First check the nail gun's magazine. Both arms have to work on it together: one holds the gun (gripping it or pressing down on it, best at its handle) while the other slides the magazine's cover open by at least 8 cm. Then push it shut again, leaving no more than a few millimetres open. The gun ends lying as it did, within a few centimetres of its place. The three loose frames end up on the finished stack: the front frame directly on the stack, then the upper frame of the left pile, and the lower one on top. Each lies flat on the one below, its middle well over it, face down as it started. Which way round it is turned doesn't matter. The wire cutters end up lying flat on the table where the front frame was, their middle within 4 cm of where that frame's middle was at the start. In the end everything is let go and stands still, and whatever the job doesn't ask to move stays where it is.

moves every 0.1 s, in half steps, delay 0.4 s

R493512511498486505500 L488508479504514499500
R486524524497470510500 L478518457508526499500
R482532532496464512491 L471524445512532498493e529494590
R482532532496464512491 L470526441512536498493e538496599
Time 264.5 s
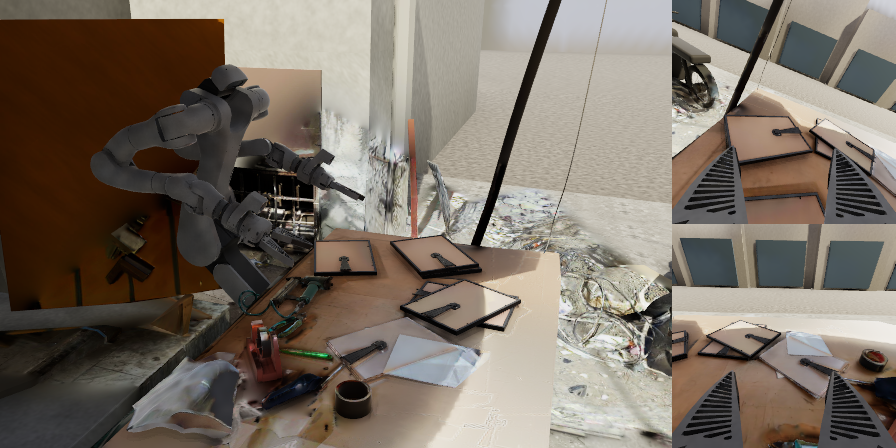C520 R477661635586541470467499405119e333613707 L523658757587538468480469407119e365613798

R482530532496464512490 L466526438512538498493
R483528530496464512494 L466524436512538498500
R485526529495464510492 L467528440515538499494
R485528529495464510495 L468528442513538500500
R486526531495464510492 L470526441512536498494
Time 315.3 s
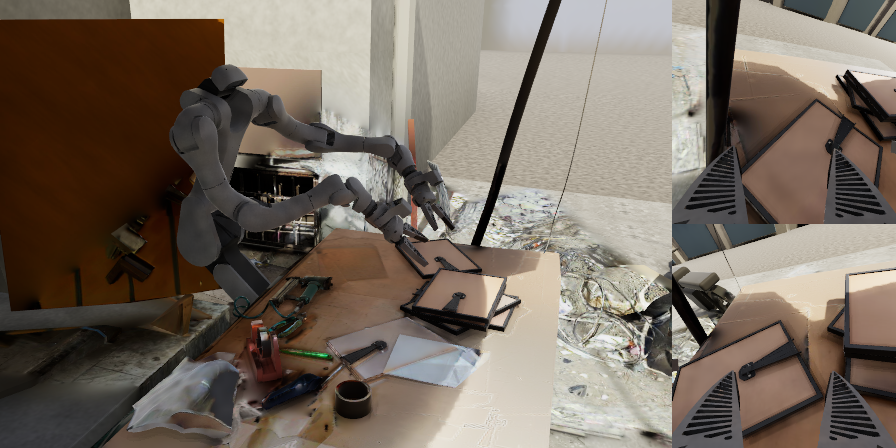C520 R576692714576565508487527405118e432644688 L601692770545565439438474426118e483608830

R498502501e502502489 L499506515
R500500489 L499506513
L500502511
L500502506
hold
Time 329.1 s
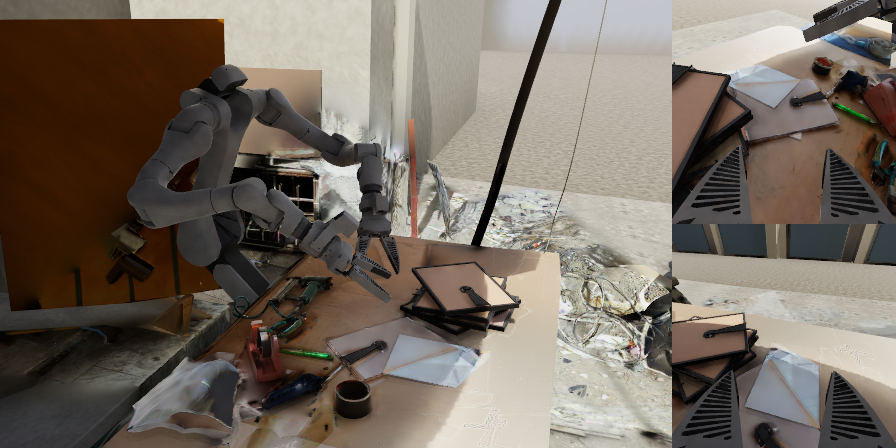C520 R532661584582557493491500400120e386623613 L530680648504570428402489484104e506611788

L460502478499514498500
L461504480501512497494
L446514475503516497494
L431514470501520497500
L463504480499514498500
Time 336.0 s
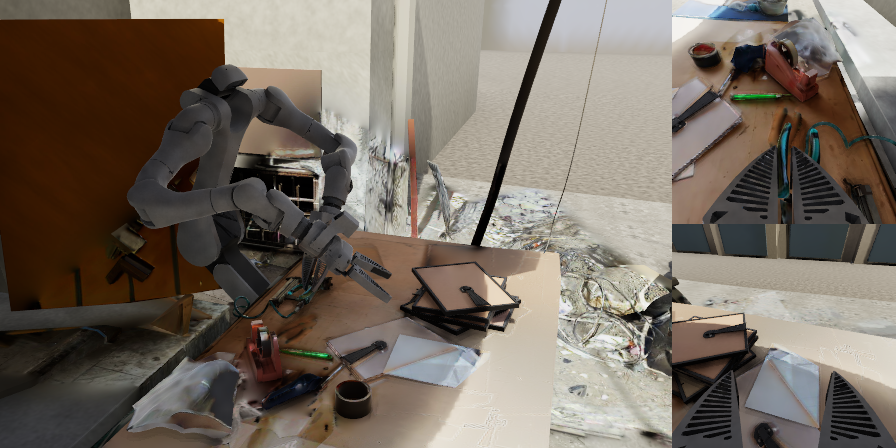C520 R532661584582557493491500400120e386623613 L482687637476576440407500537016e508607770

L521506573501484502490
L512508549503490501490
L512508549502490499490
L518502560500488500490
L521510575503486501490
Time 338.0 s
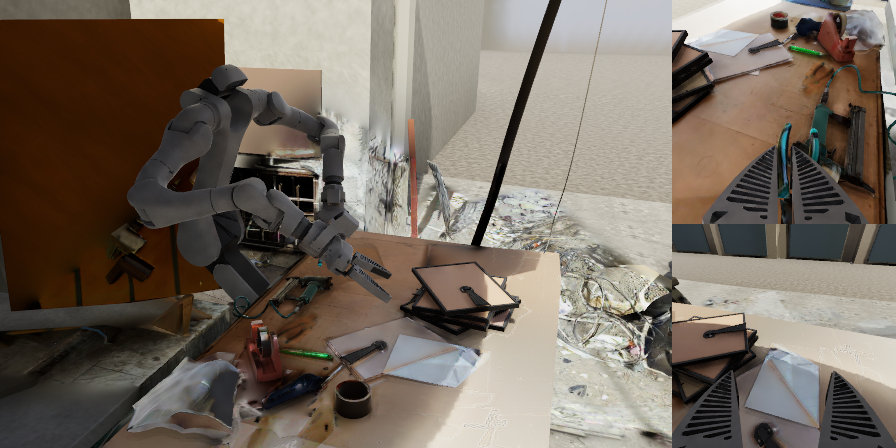C520 R532661584582557493491500400120e386623613 L499687693502576435400500497016e490600827

L522504573500484500490e453432534
L496518553504492505490
L496518553503492503490
L513504559500486500490
L497526591501482508490e390536553
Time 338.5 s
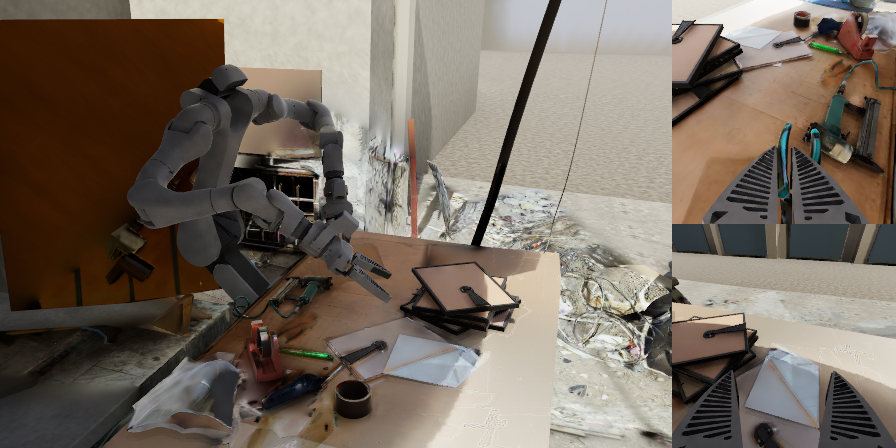C520 R532661584582557493491500400120e386623613 L506686707511576435401501486016e481587837

L485532582502484510490e398548548
L494542605504478511490e380562555
L501552619506474511490e374560551
L492558605504476511490e394546537
L489554570502486510490
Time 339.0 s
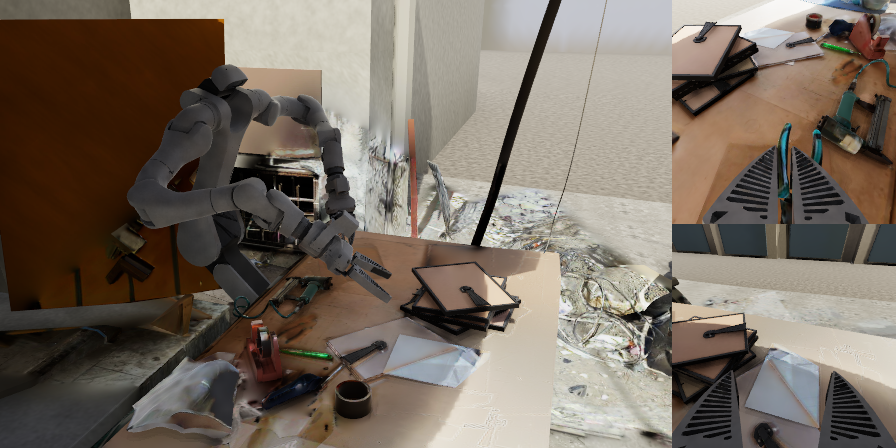C520 R532661584582557493491500400120e386623613 L510684713516574435402504481016e471584842

L501546549500494504490
L508526527
L504526516
L507528514
L506530515e491516499
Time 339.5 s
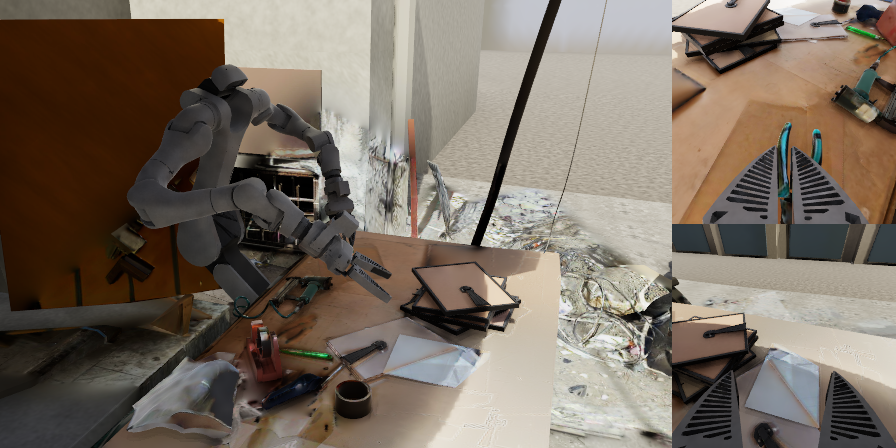C520 R532661584582557493491500400120e386623613 L512694734521577440406500467016e451594850

L504522511e491516499
L508512505
L508512504
L506512504
L506508504
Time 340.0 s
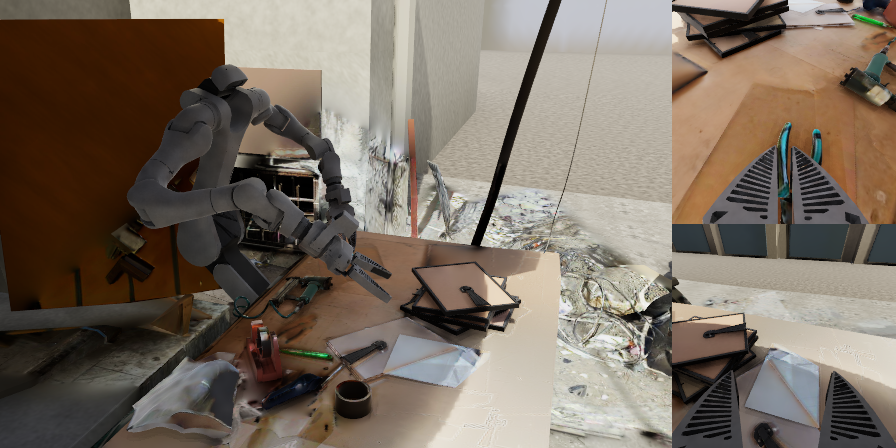C520 R532661584582557493491500400120e386623613 L513702740521577440406500466016e448595850

L505508502
L503508503
L505508502
L503506501
L504502499
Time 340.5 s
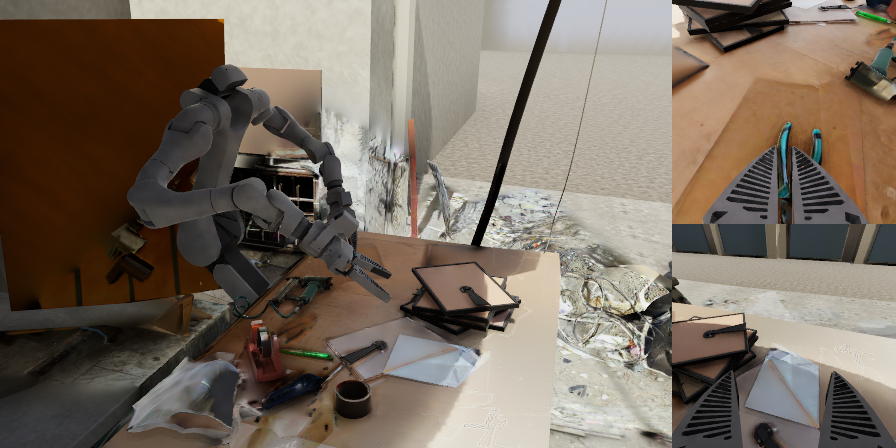C520 R532661584582557493491500400120e386623613 L513705741522577440406500466016e448597850

L504498499
L504498499
L504498499
L504498499
L504498499
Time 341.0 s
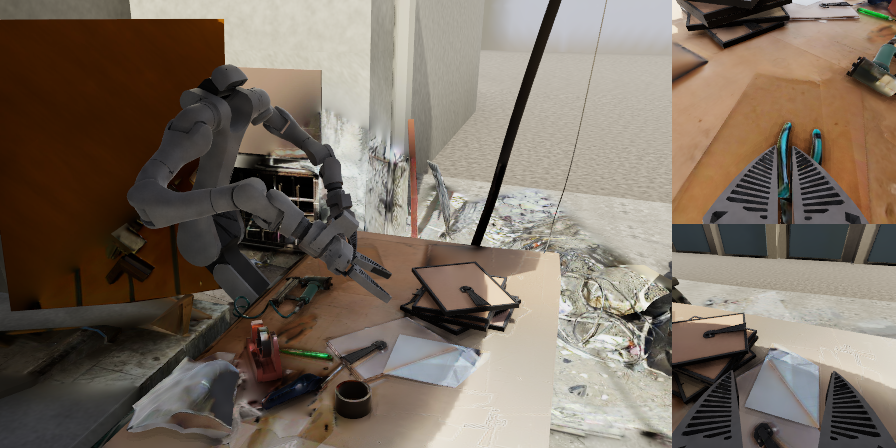C520 R532661584582557493491500400120e386623613 L513707742521577440406500466016e448597850

hold
hold
hold
hold
L500500500500500500517
L500500500500500500517
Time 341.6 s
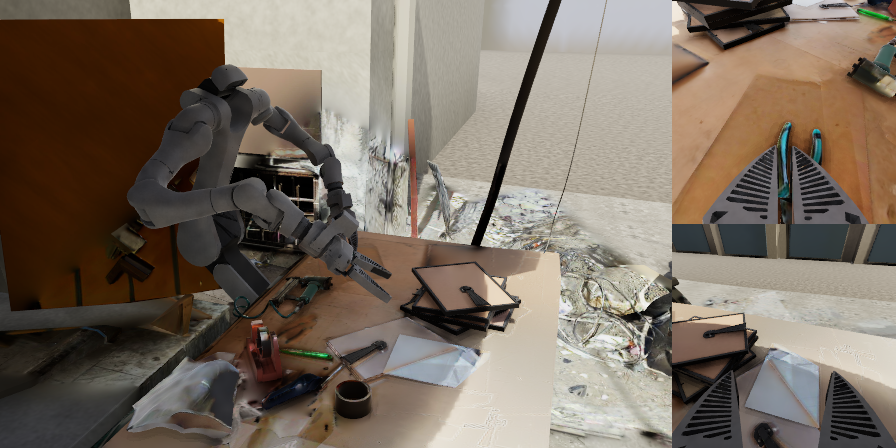C520 R532661584582557493491500400120e386623613 L514707742522577440406500466016e448597850

L500500500500500500514
hold
hold
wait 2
L498476505
L497452510
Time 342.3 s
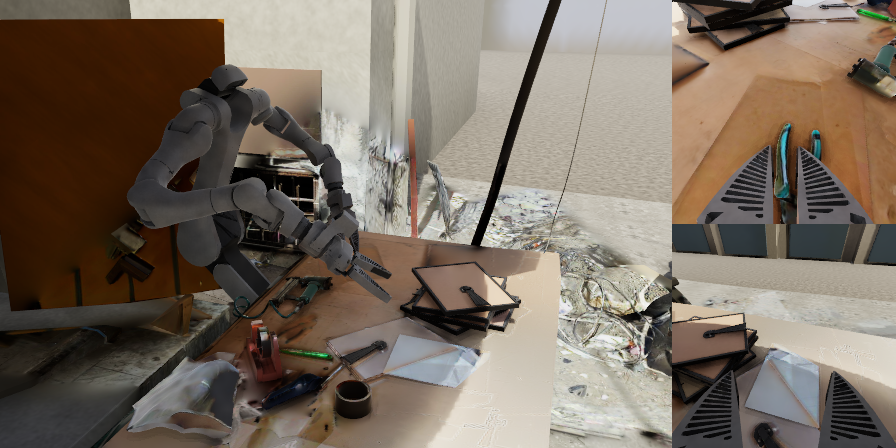C520 R532661584582557493491500400120e386623613 L514707741522577439406500466031e448597850

L480434516500500504516
L476420522500500504516
L471420526500500504530
L472424527500500504524
L478442521501500504523
L482460515501500504513
L488480509501500504506
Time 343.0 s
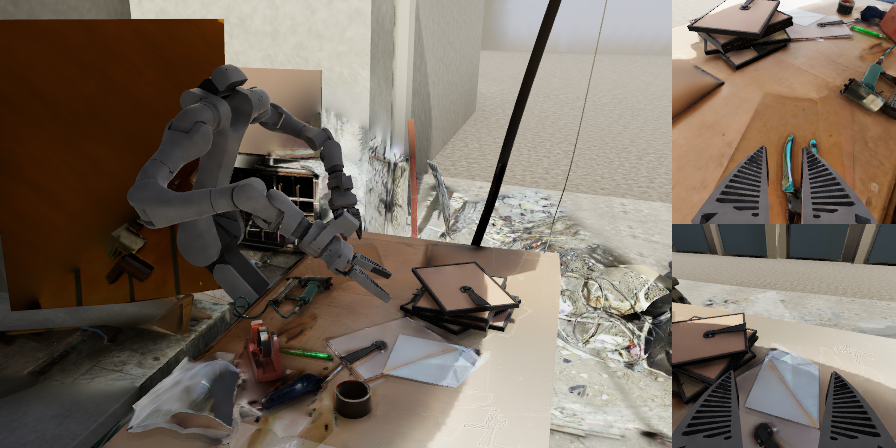C520 R532661584582557493491500400120e386623613 L515689745523576439406502467051e440592853

L491496503
L494500500e494506500
hold
hold
hold
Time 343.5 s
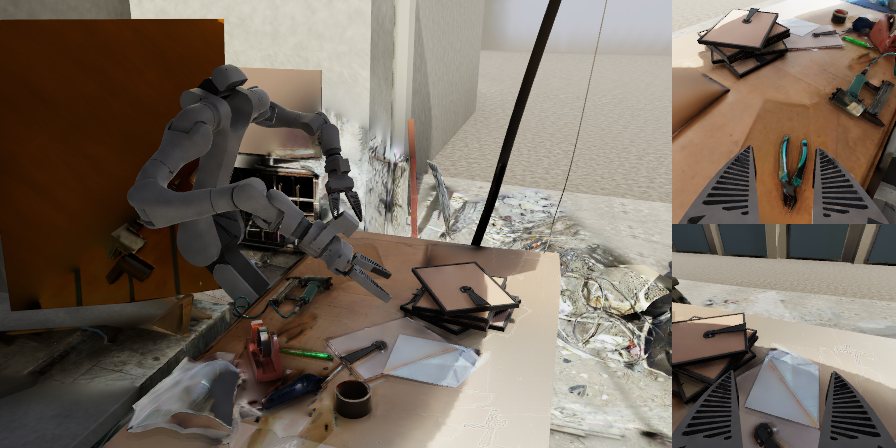C520 R532661584582557493491500400120e386623613 L512677749522577440406500467079e433589854

hold
hold
hold
hold
hold
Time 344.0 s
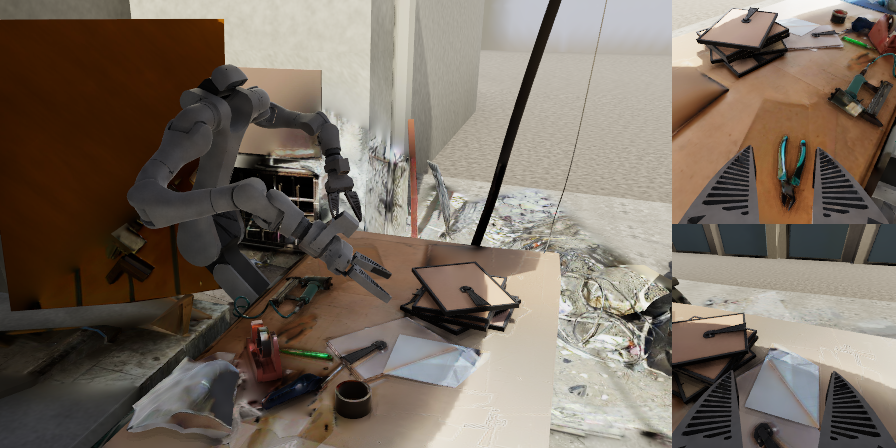C520 R532661584582557493491500400120e386623613 L512677749521577440406500467079e432589854

hold
hold
hold
hold
hold
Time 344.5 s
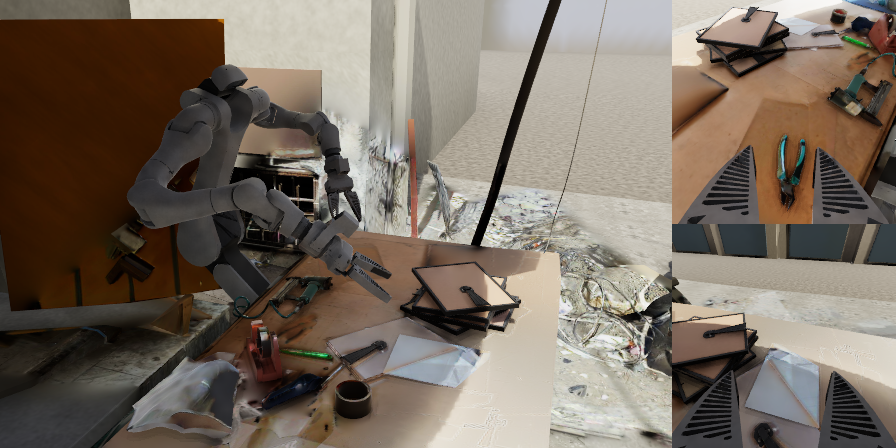C520 R532661584582557493491500400120e386623613 L511677749521577440406500467079e432589854

hold
hold
hold
hold
hold
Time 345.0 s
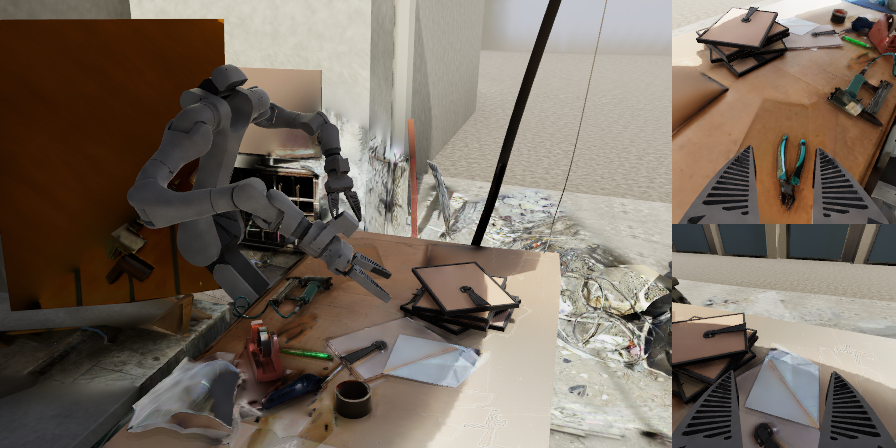C520 R532661584582557493491500400120e386623613 L511677749521577440406500467079e432589854

done
